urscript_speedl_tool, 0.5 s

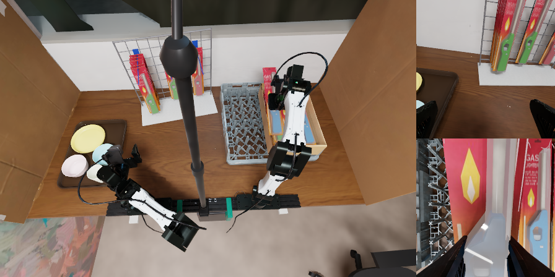R 293 700 569, -1 89 45, 100 0 3, 36. L -372 776 393, -10 13 99, 99 -12 11, 91. Camera 976, -1 87 49, 100 1 0

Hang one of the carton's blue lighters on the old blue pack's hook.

speedl(in_tool([-0.026, -0.145, -0.005, -0.04, 0.37, 0.02]), a=5) # right
rq_move(255) # right
speedl(in_tool([0.000, 0.000, 0.000, 0.00, 0.00, 0.00]), a=5) # left
rq_move(0) # left
